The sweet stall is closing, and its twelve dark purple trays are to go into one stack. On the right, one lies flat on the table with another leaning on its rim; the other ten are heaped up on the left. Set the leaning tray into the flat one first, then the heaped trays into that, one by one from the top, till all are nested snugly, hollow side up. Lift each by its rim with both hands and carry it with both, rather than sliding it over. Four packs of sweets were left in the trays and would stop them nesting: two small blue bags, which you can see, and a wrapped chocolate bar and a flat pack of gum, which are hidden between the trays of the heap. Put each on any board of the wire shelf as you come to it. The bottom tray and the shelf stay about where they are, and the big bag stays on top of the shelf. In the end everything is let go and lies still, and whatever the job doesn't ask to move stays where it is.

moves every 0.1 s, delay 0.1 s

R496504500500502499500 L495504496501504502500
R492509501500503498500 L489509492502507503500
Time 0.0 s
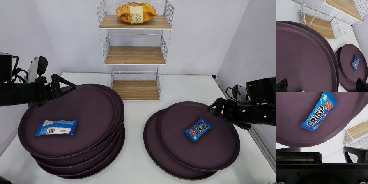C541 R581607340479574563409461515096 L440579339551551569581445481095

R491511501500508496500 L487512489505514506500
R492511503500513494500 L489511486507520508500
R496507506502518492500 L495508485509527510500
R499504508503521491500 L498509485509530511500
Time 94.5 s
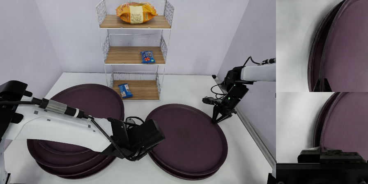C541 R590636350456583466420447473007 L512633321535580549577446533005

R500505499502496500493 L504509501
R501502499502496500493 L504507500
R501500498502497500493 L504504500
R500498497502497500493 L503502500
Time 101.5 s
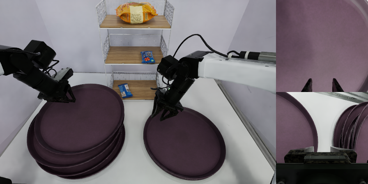C541 R517609334455587481411454501037 L433599347534590529594470483029

R444493525508508509500 L460515495489496492500
R443491525508508509500 L462516495488497491500
R441491523508508509500 L463513497488497490500
R441490522508508509500 L464507499490496490500
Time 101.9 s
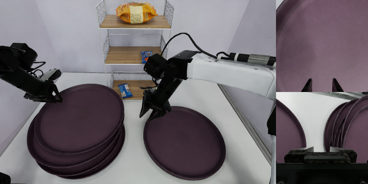C541 R506607334454587485411454505037 L419602349536590525593468481029

R444492520507508509500 L467503500491496489500
R449494519506508509500 L474503497491496489500
R454495520505509508500 L479503495491495488500
R462502521505507508500 L482503493490494488500
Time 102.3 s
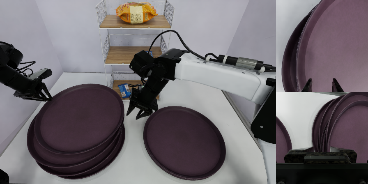C541 R494604333452587489412453508037 L407604352540589521591465477029

R469509520505506508500 L484502493490494488500
R476516520505504508500 L487504493490494487500
R477519522506503508500 L490507492489493486500
R478516521506501508500 L496506490489492487500
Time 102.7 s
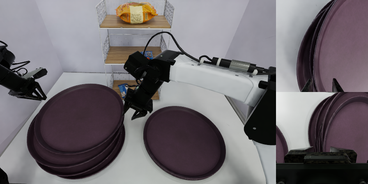C541 R491606333453588491412454513037 L400605354544588519588462473029

R477512521506501510500 L501507489490490488500
R476511520506500510500 L504507490491489490500
R477513519506500509500 L504508491491488491500
R477511519506500510500 L503511490491487491500
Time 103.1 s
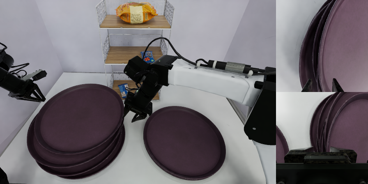C541 R491609333453588492412454514037 L399606354547587516586458470029

R476512519506500510500 L503514489490487491500
R477514518506500509500 L502516489489487491500
R476510519506500510500 L501514491490487492500
R476508519506500510500 L501511491490486492500
